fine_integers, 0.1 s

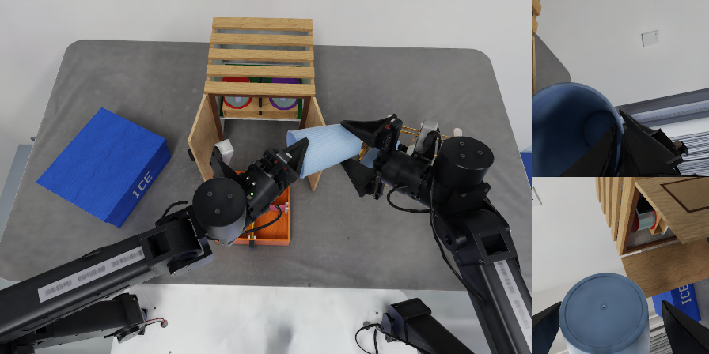R 289 -132 350, 63 72 -28, -32 -8 -94, 75. L 259 -54 392, 76 -64 -7, -10 -22 97, 4. Camera 1 1 855, 40 0 -92, 2 -100 1
28927,-13213,34964,-16789,8212,-3634,7470,25921,-5410,39232,16213,5363,8395,446

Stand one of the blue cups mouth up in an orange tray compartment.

28579,-13658,35016,-16778,8288,-3568,7522,25829,-5057,39028,16306,5303,8481,0
